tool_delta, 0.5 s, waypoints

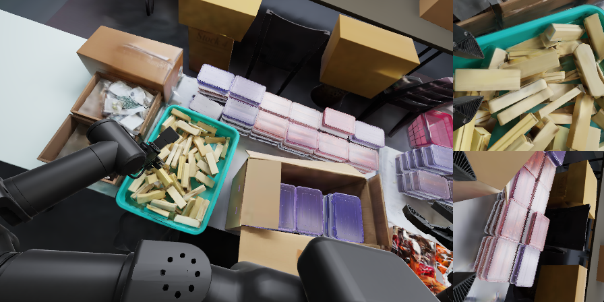R 722 555 68, -6 60 80, 100 -1 9, 108. L -160 783 246, -2 95 31, 72 22 -66, 53. Camera 916, 15 93 34, 99 -16 0

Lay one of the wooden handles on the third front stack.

L495504521499500500447
